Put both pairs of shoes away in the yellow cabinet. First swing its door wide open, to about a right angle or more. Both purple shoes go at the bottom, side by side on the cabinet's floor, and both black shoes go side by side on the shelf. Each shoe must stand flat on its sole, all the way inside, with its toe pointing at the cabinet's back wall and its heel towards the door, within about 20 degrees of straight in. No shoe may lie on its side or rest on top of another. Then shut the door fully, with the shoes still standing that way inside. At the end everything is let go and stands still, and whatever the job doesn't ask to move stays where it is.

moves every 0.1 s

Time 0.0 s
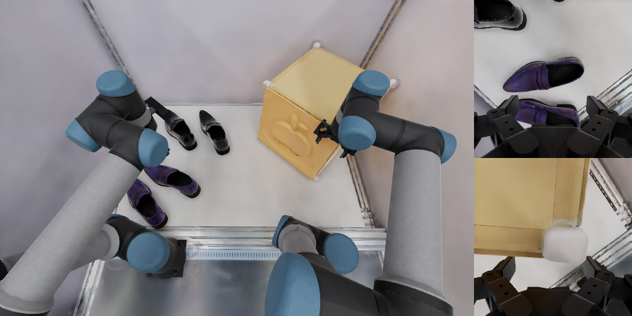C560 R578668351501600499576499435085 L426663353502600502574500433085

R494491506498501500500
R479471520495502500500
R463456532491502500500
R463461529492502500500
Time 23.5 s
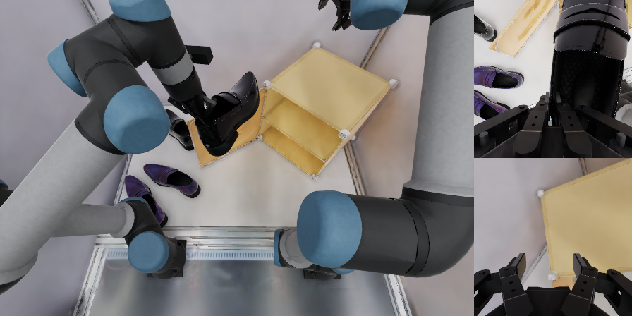C560 R559583406506584554554542427060 L473614343517598504593485466004

L514519507500500502496
L528542513500501504496
L540567516500502507496
L546588516501504508496
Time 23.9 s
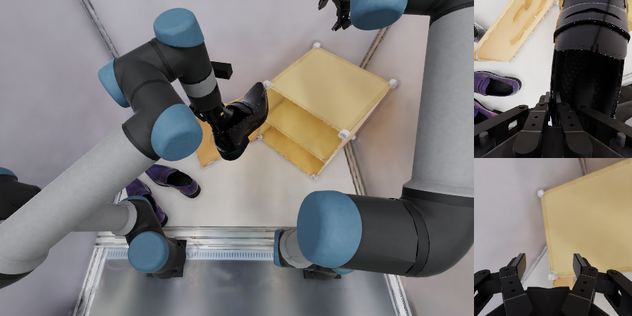C560 R559583406506584554554542427060 L484631347512599504593490464004

L547604512502504509496
L542616505502505509496
L534623496503504510496
L521625489503505510496
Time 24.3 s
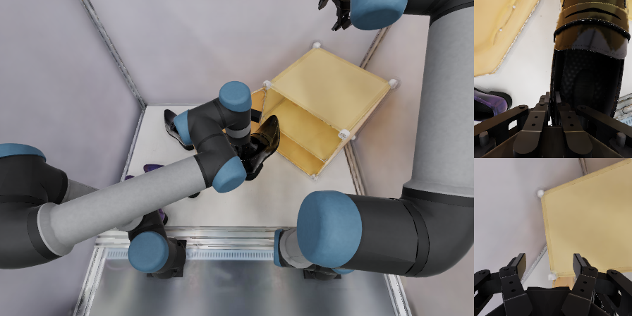C560 R559583406506584554554542427060 L499673348501600507591502459004

L508619483504505510496
L496608480504505509496
L487593479504504508496
L482575481503503506496
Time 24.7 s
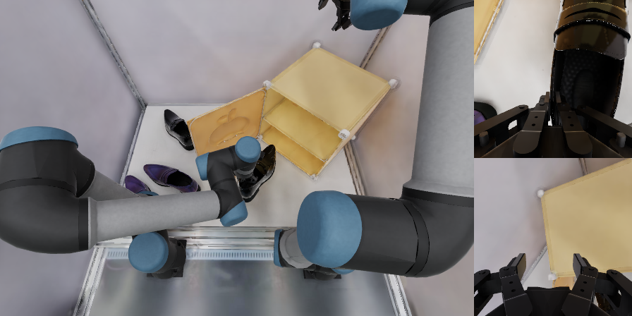C560 R559583406506584554554542427060 L497711341491599513588514454004

L482555485502503505496
L487533491502502503496
L494515497
L498504499
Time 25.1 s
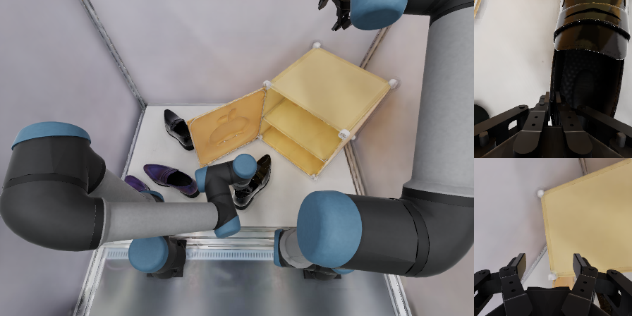C560 R559583406506584554554542427060 L494722338489598515586517452004

L499502500
hold
L498501500
L498501500
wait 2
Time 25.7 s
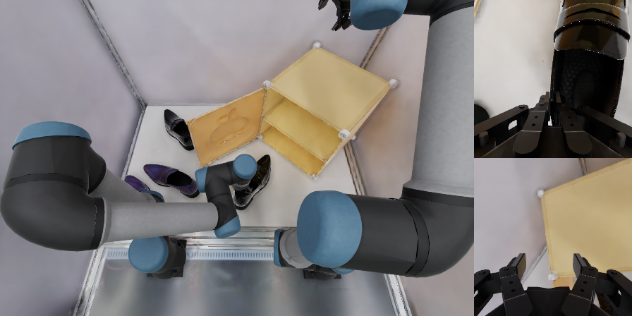C560 R559583406506584554554542427060 L493722338488598515586517452004

L499501500498500498526
L499501500497500496526
L500501499502499493525
L500501498507497493513
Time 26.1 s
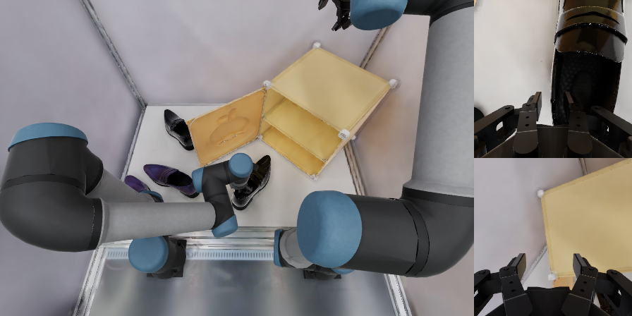C560 R559583406506584554554542427060 L493723338494599515587513453029

L500501498508497494500
L500499498509497494500
L499497497512497494500
L499496497515499493500
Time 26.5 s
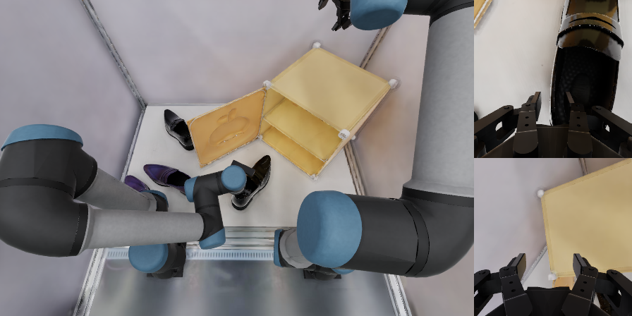C560 R559583406506584554554542427060 L493722337501596528590512458030

L500496498515501493500
L501498500512502494500
L501499501508502496500
L501500502506502497500
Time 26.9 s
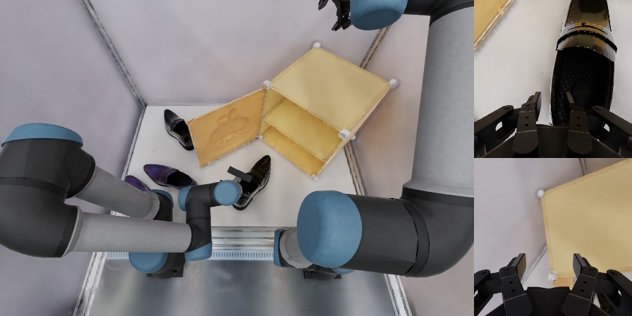C560 R559583406506584554554542427060 L493722337508591542590512458030

L501499503506503497500
L501499502506502497500
L500499501503501499500
hold
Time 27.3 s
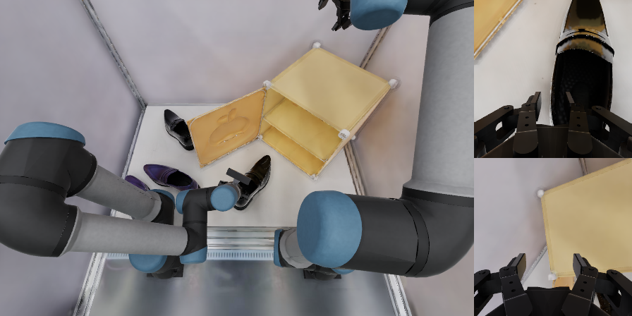C560 R559583406506584554554542427060 L494721338511588547589512457030

hold
hold
hold
L501500500501500501470
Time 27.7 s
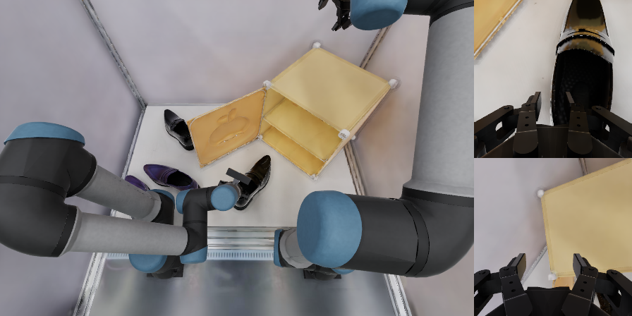C560 R559583406506584554554542427060 L494721338511588547589512457029

L501500500501500502470
L501500500502500504472
L500499500502500505487
L501499500503500506495
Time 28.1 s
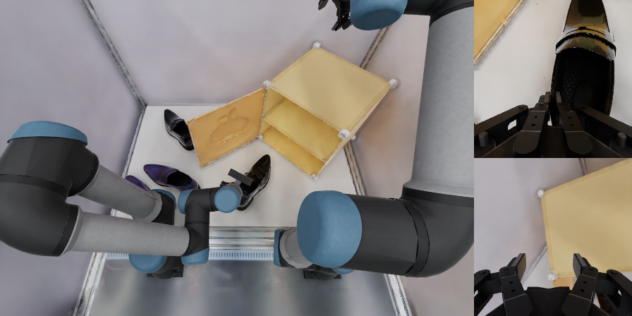C560 R559583406506584554554542427060 L493721338507587549589517457005

L501499500503500505495
L502494500502500503495
L501488500
L502483500
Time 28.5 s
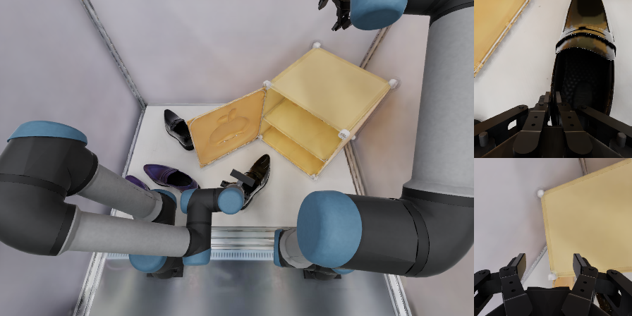C560 R559583406506584554554542427060 L493719338503587550588521457005

L502482500
L502488500
L501494500
L501498500
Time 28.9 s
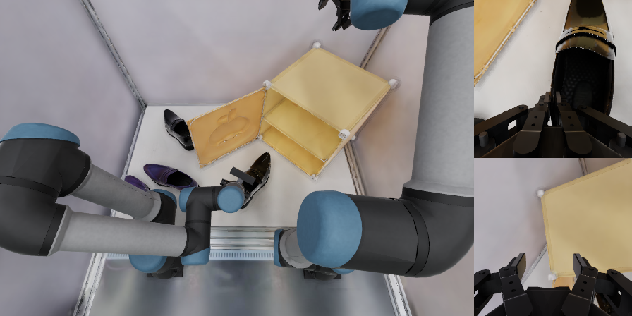C560 R559583406506584554554542427060 L494715338503586550588521457005

L501498501
L501499501
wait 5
L505481508500499498495
L511436527500496495495
L506392545500494492495
L497395543500494492495
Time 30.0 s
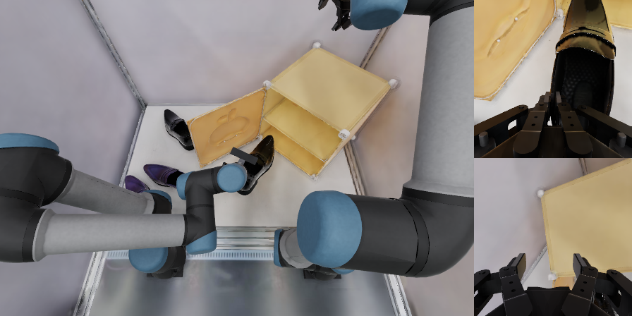C560 R559583406506584554554542427060 L496690348507586551591516462005

L493443523500497496495
L497485506
hold
hold
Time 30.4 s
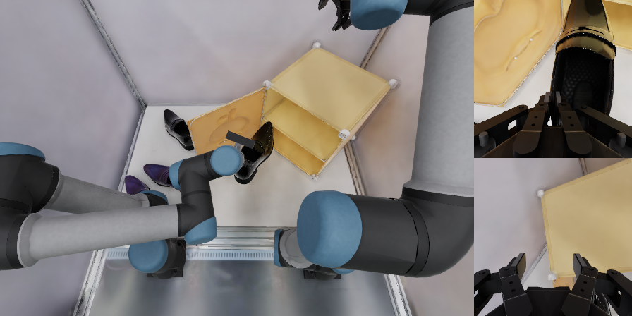C560 R559583406506584554554542427060 L495681352508586551592514463005

hold
L504498501
L518493507500503500495
L539486515500506501495
L560482524500509501495
L575482532501510502495
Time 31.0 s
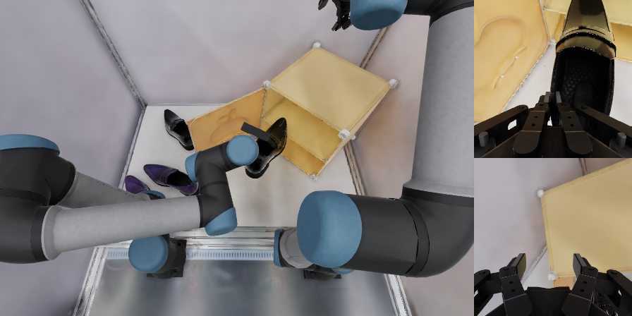C560 R559583406506584554554542427060 L511676358511586550589515456005

L584486539501512502495
L588494545502513502495
L587501548502513502495
L579509548502512502495
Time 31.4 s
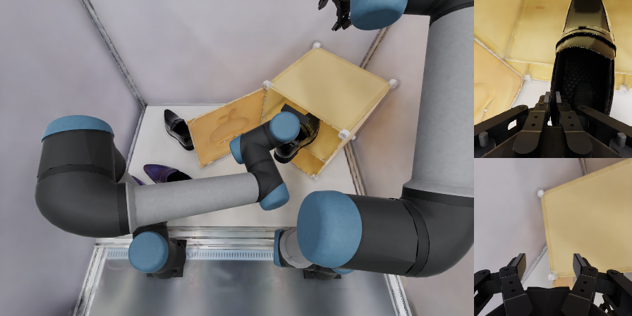C560 R559583406506584554554542427060 L542674374516585550580518443005

L567514544502510502495
L550515536502508501495
L531512523502505501495
L514506511
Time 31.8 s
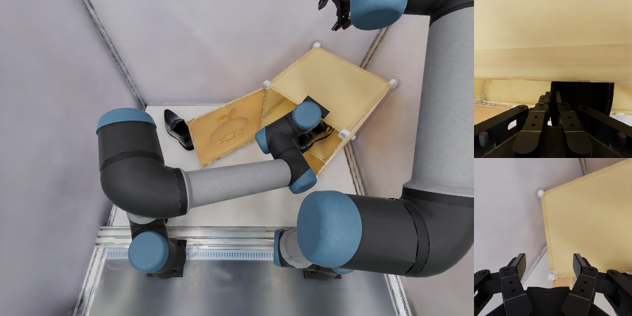C560 R559583406506584554554542427060 L559678385520584550574521436005

L504502503
hold
hold
hold
R500500500500500500470 L500500501497500497525
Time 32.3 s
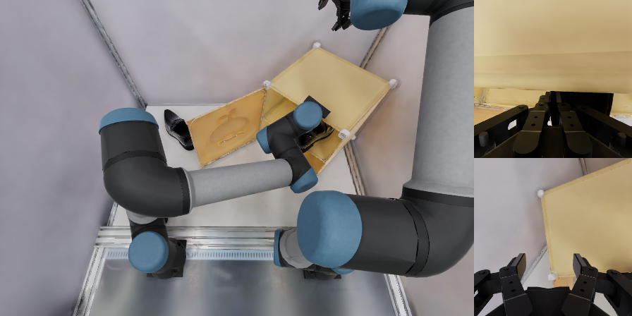C560 R559583406506584554554542427058 L560678386520584550574521436005

R500500500500500500470 L500500501495501495525
R500500500500500500473 L500500501495501494524
R500500500500500500489 L499500500496500495513
L498500500498500497500
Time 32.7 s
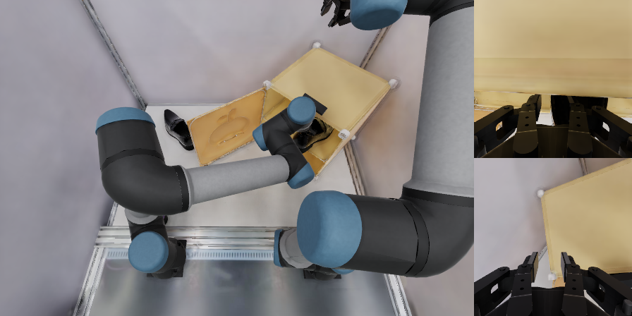C560 R559583406506584554554542427030 L560678386525585546575513435030

hold
hold
hold
hold
L497485490500501497500
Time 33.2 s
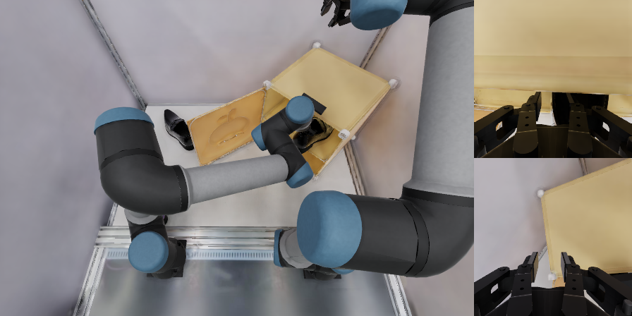C560 R559583406506584554554542427030 L560678386527585545575511434030

L491454470501504490500
L484428453503506483500
L482434456503506484500
L490465476502503491500
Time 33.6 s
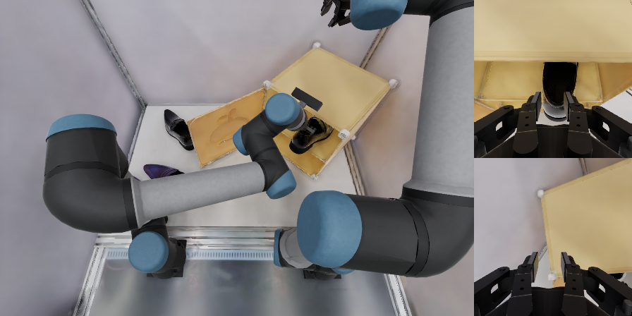C560 R559583406506584554554542427030 L554657372543578545572501430030

L497491492
L501502499
L501502499
L501502499
L501502499
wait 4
L501509499
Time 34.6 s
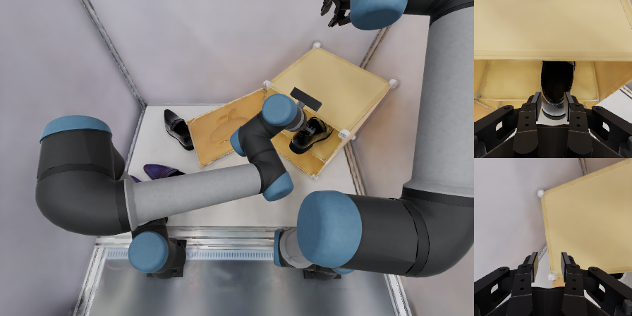C560 R559583406506584554554542427030 L554656371545577545571500430030

L502532497
L500558494
L497574491
L493569490
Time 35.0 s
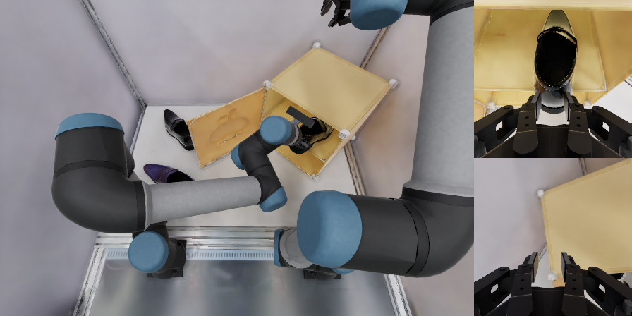C560 R559583406506584554554542427030 L554676369545577545571500430030

L493549492
L495523496
L498507499
hold
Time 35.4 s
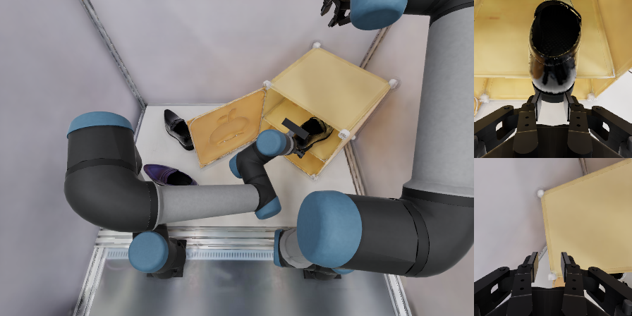C560 R559583406506584554554542427030 L552685367545577545571500430030

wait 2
L509500508
L531500528
L549502547
L545504546
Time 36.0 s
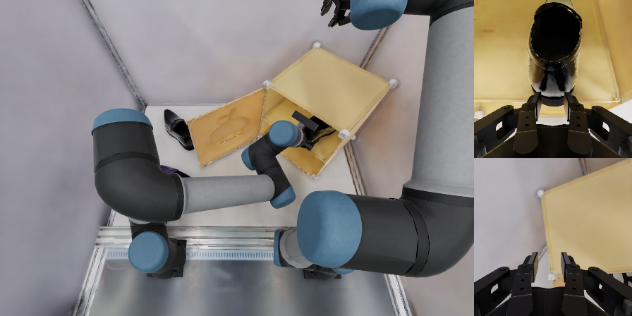C560 R559583406506584554554542427030 L564686378545577545571500430030

L523503526
L506501508
hold
hold
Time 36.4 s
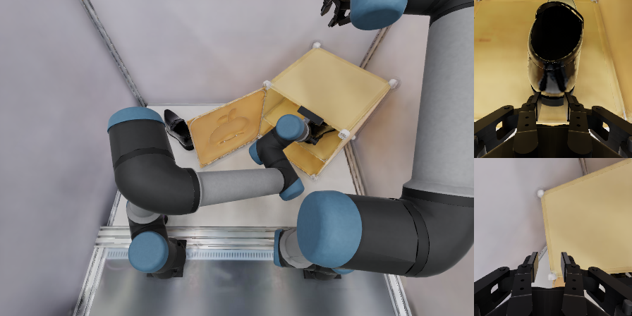C560 R559583406506584554554542427030 L568686382544577545571500430030

hold
L492492506498500499500
L469471519494497497500
L435441534489493493500
L403414540485490489500
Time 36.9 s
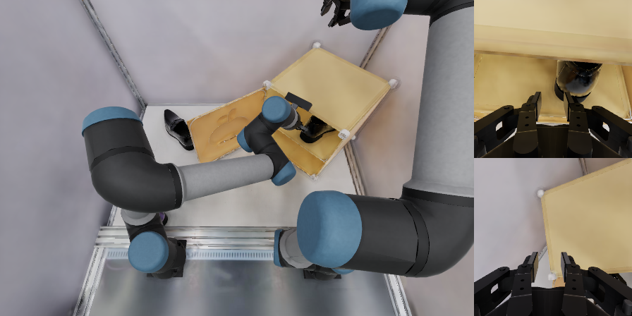C560 R559583406506584554554542427030 L553674390546579540575490434030

L382398533483489485500
L420430517490493489500
L419431504491493488500
L415430494491492488500
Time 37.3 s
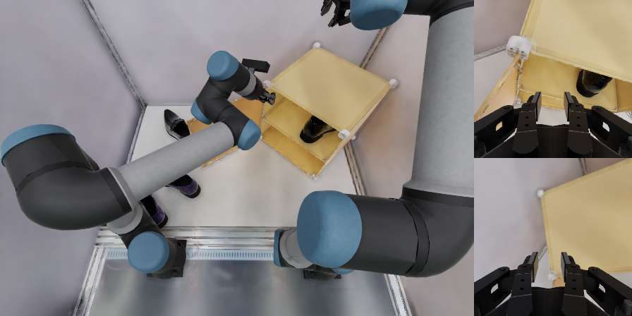C560 R559583406506584554554542427030 L519647396554578533578469445030

L399418487490491486500
L436445486494494490500
L471473492498497495500
L493491498
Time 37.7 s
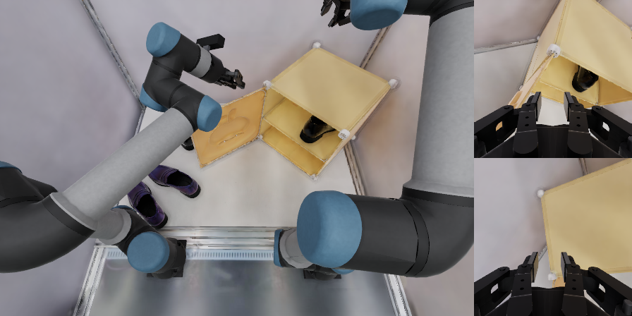C560 R559583406506584554554542427030 L497629393560574531577456454030

L499497499
L499497499
L500497499
L500498499
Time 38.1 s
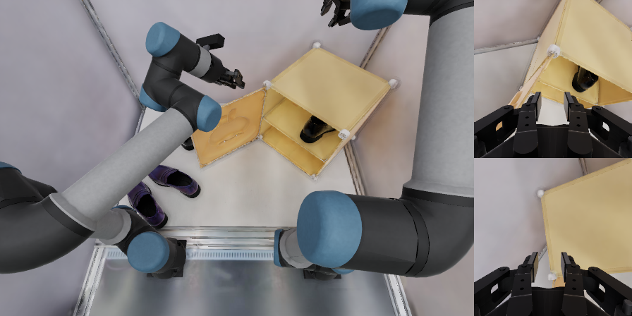C560 R559583406506584554554542427030 L497629393560574531577456454030

hold
L496505505498499501500
L486522518491494504500
L469546535482487508500
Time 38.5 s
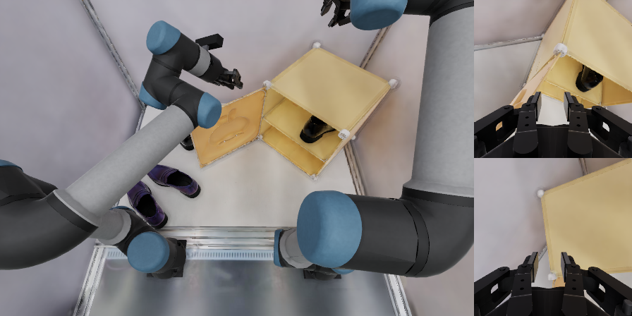C560 R559583406506584554554542427030 L494633397556577529581456461030

L450570548473479511500
L431588553466473514500
L414600549461469515500
L400605539458467515500
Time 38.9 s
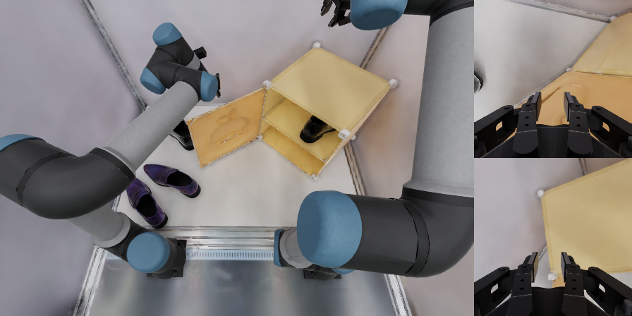C560 R559583406506584554554542427030 L468665414535594506593465509030

L393603524457466513500
L393596509457466512500
L401584496460469510500
L415569489466474508500
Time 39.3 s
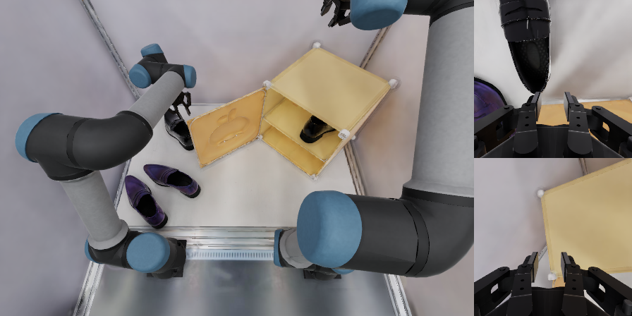C560 R559583406506584554554542427030 L430698418525591469582497557030

L435551486474480505500
L460532489483487503500
L482515495492494501500
L496505499
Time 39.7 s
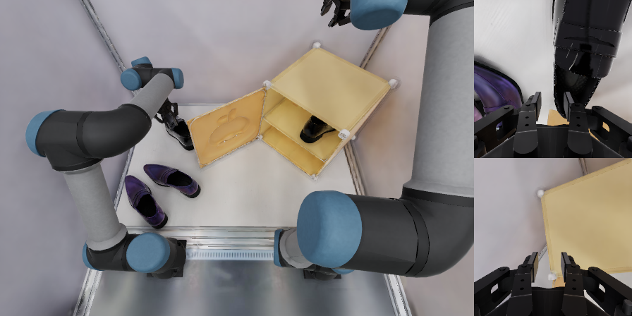C560 R559583406506584554554542427030 L416709414528585455572512568030

L500502500
L500503500
L500503500
L500502500
hold
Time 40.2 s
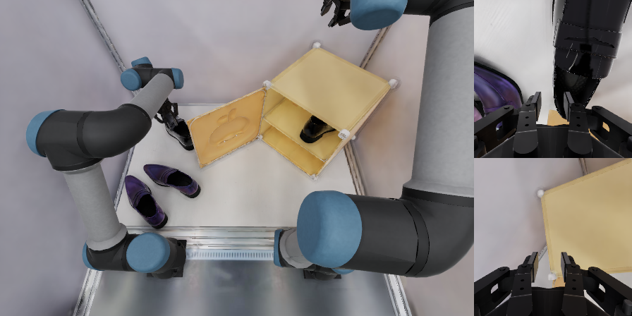C560 R559583406506584554554542427030 L416709414528585455572512568030

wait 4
L504517494
L512548480
L515559473
L511537482
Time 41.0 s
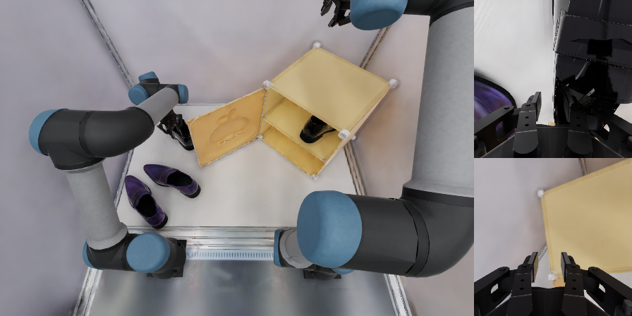C560 R559583406506584554554542427030 L420724408528585455572512568030

L504510495
hold
hold
hold
L500500499499500502470
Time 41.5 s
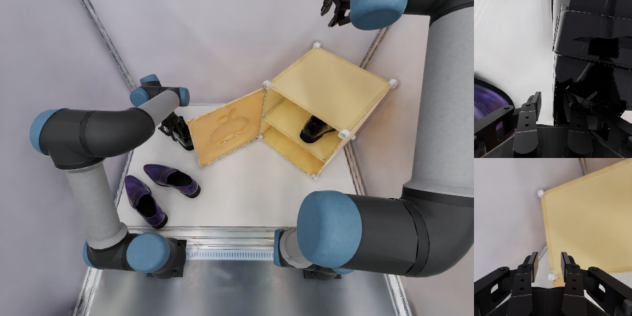C560 R559583406506584554554542427030 L420725408528585455572512568029

L500500500498500503470
L501500500496500504472
L501499501496500504487
L501499500495500505494
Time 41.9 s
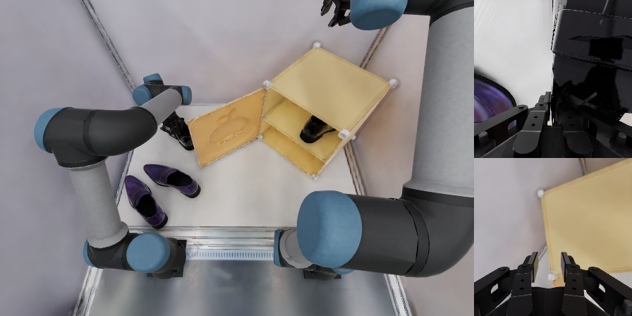C560 R559583406506584554554542427030 L421725407524584451571519567006

L500499500496500505494
L500494500497500503494
L499488500
L499484500
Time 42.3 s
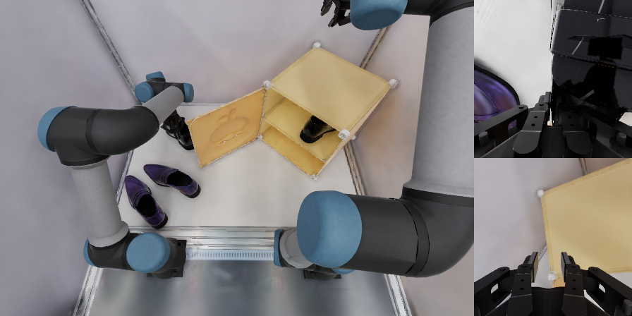C560 R559583406506584554554542427030 L421723407521583448571524567005

L499482501
L499486502
L499491502
L499495502
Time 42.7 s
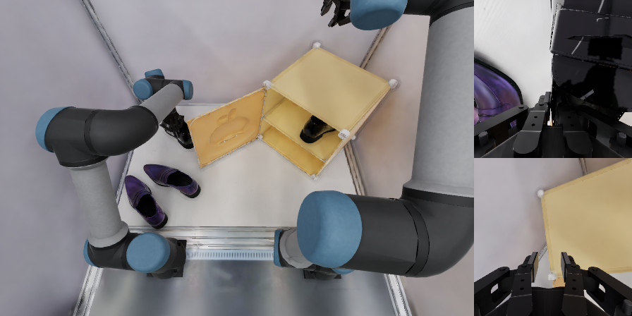C560 R559583406506584554554542427030 L421720407521583448571524567005

L499495502
L499495501
L499495501
L499497501
hold
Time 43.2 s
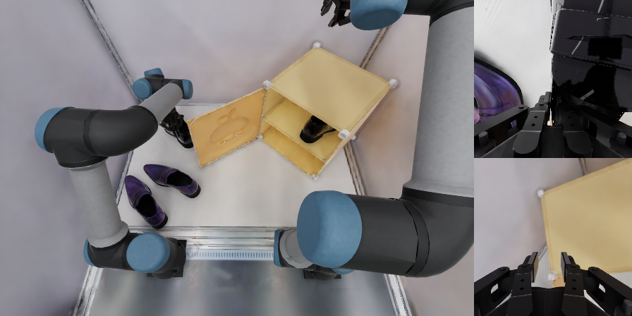C560 R559583406506584554554542427030 L421719407521583449571523567005

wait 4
L508479506503499500494
L529425518511496498494
L555354523521493495494
L543384515517494496494
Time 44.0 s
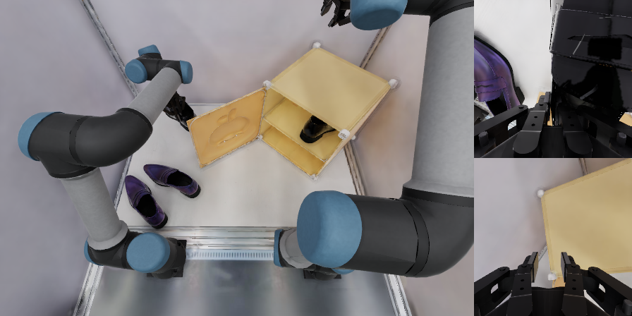C560 R559583406506584554554542427030 L432688413526589464568510573005

L549359497519494493494
L551337475521493490494
L544359476518495491494
L531388465514496491494
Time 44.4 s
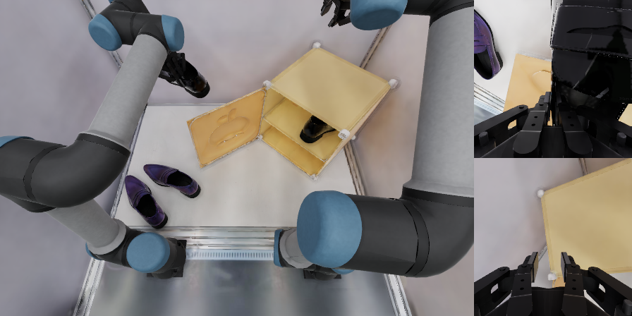C560 R559583406506584554554542427030 L447639407537592486562487577005

L520424471509498493495
L517438475507498494495
L505485493
L502501500
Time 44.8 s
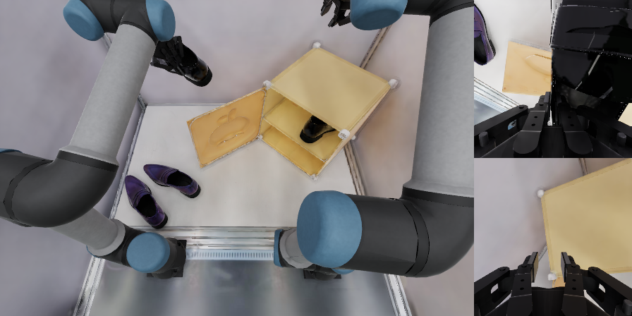C560 R559583406506584554554542427030 L452620400543590494559477577005

L502501500
L501501501
L501502501
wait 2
L509503495500503500495
L531508480501513500495
L559515457502526500495
L579521434503538499495
